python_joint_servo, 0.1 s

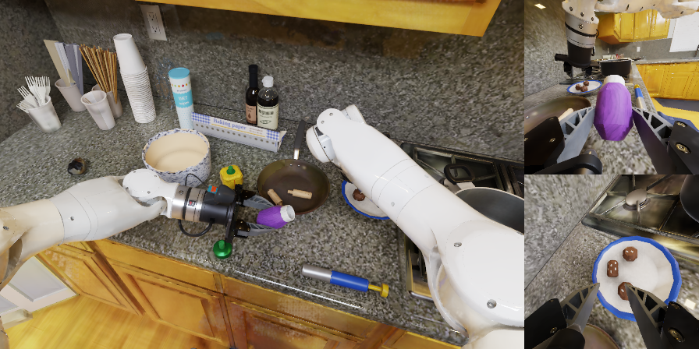R joints 8 -81 -12 -49 161 -17 -77, 681 -162 85, 48 -34 -81, -84 -44 -31, 38. L joints -4 -38 34 -76 -87 -27 -55, 493 52 89, 11 -97 -21, -99 -10 -7, 50. Camera 87 -15 668, 68 15 -72, 21 -98 0
right.servo_j([0.138, -1.412, -0.207, -0.860, 2.807, -0.304, -1.336])
right.gripper.move(0.038)
left.servo_j([-0.068, -0.672, 0.598, -1.319, -1.511, -0.465, -0.962])
left.gripper.move(0.050)

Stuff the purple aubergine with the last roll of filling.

right.servo_j([0.135, -1.411, -0.208, -0.863, 2.803, -0.305, -1.334])
right.gripper.move(0.037)
left.servo_j([-0.064, -0.674, 0.598, -1.318, -1.511, -0.470, -0.961])
left.gripper.move(0.008)
